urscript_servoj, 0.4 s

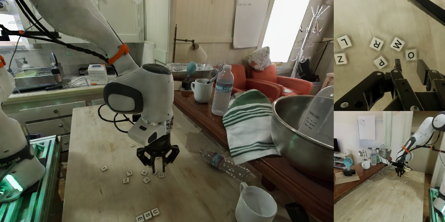R joints -5 10 -21 -140 11 150 72, 441 -220 46, 2 2 -100, 95 -30 2, 30. Camera 283 -593 477, 39 80 -46, 90 -43 3
servoj([-0.0881, 0.1714, -0.3732, -2.4365, 0.1860, 2.6156, 1.2501])
rq_move(168)

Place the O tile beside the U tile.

servoj([-0.1047, 0.2737, -0.3407, -2.3884, 0.2021, 2.6528, 1.1306])
